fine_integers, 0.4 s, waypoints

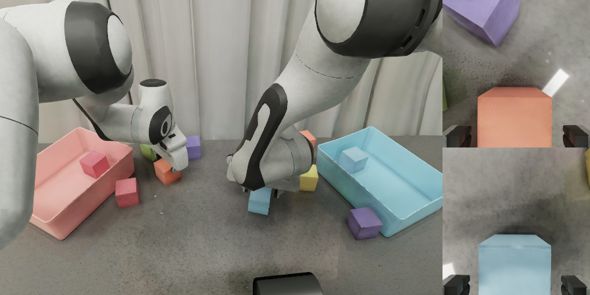R 500 -109 68, -1 0 -100, -32 -95 0, 76. L 646 172 68, -1 0 -100, -79 -61 0, 77. Camera -47 54 717, 75 -6 -65, -9 -100 0
49969,-10928,6847,30992,-5085,-168,7589,64581,17223,6750,28164,-13901,-124,7728

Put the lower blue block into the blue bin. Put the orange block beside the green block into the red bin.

50270,-10964,4179,30988,-5099,-77,7800,64779,17283,4176,28194,-13916,-96,7800
